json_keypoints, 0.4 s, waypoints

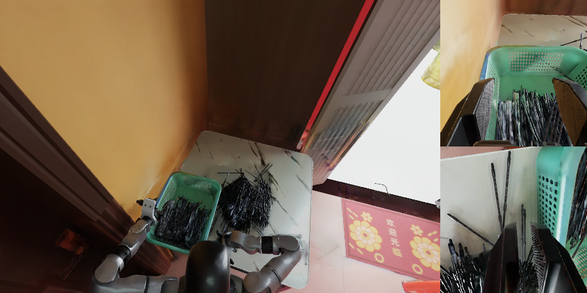R 201 -24 118, 17 42 -89, 33 82 46, 11. L 331 234 248, 90 -25 -35, -26 -96 1, 49. Camera -56 -18 1102, 64 0 -77, 2 -100 1
{"right": {"points": [180.6, -75.2, 224.5, 196.2, -37.0, 110.7, 206.4, -11.7, 124.8]}, "left": {"points": [223.3, 264.6, 290.6, 322.3, 201.0, 248.8, 340.6, 267.7, 247.8]}}

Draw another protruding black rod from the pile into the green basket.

{"right": {"points": [184.3, -76.1, 166.7, 196.2, -42.7, 50.8, 205.9, -12.5, 65.8]}, "left": {"points": [223.2, 264.7, 290.5, 322.0, 200.7, 248.5, 340.5, 268.3, 247.5]}}
